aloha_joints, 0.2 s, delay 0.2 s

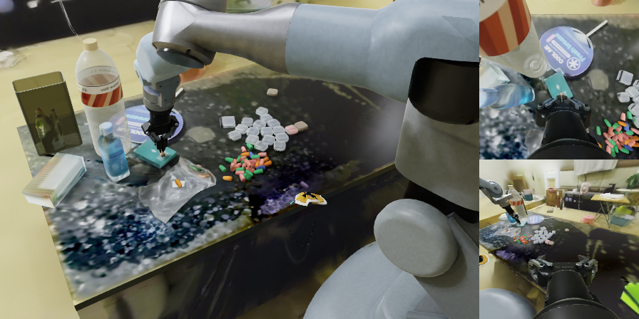R joints -113 77 71 135 19 -32 -37, 291 -336 187, 77 20 -61, 25 -97 -1, 103. L joints -27 -72 101 -49 -128 41 -9, 668 179 35, 23 -7 -97, -28 -96 0, 5. Camera -129 682 762, 54 -55 -64, -71 -71 1
[-0.473, -1.252, 1.771, -0.863, -2.239, 0.714, -0.150, 0.05, -1.980, 1.342, 1.237, 2.352, 0.327, -0.564, -0.651, 1.00]

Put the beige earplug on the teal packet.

[-0.479, -1.274, 1.821, -0.843, -2.261, 0.702, -0.126, 0.21, -1.980, 1.342, 1.237, 2.352, 0.327, -0.564, -0.651, 1.00]
